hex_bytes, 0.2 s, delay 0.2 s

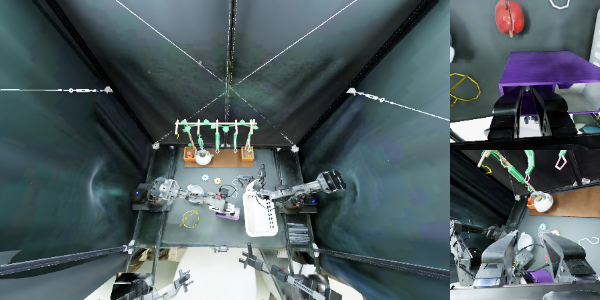R 99 921 281, -72 34 60, 64 67 38, 34. L -1 1142 121, 1 100 0, 99 -1 -16, 8. Camera 1254, 2 90 44, 100 -2 0

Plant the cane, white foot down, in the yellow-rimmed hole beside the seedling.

81B88D79E7AF73E9616DF8098036FC800800800FFF
